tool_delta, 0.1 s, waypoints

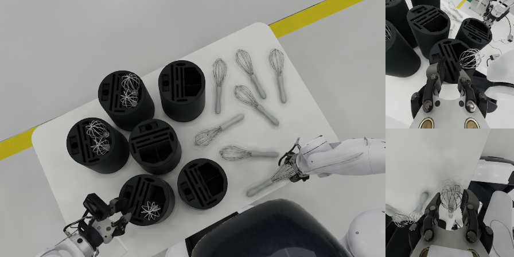R 346 1201 112, -6 100 -3, 52 0 -85, 49. L -181 988 -13, 62 46 63, 77 -23 -60, 21. Camera 1227, 0 98 21, 100 0 0

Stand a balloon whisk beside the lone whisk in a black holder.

R500500477500500500457 L496500501500499500501
